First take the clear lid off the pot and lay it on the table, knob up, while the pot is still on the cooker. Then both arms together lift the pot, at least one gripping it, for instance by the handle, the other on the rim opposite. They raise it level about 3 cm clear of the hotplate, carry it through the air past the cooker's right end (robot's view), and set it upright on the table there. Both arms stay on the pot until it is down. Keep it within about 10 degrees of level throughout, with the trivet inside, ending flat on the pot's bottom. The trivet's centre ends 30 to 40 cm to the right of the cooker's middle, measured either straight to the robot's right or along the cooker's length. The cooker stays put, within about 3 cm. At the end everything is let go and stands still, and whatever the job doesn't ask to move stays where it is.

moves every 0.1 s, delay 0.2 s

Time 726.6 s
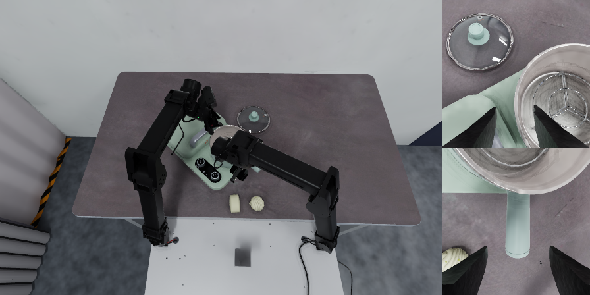C562 R520702339528591532560458568055 L492697382563576516524500403033

hold
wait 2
R503510503 L504508501
R505521507 L508517501
R506530511 L510524502
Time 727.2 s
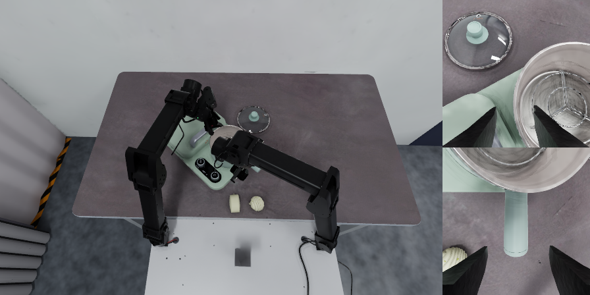C562 R521702339528590532560457568055 L492698382563576515524499403033

R505532512501500501500 L511524504
R502519508 L506514505
R499512506501500501490 L504509504501499500489
R500512506500500501490 L503508503501499500489
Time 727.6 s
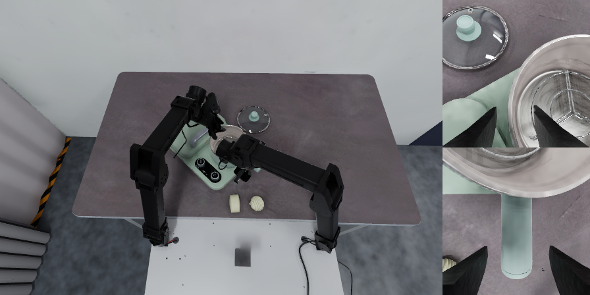C562 R524713342529590532560457567055 L496707381564576514523499403033

R502510504500500500460 L502506502501499500472
R500506502500499500460 L501503502500499500477
R499503501500499500467 L501500502500499500491
R499502501500499500470 L500500501500499500492
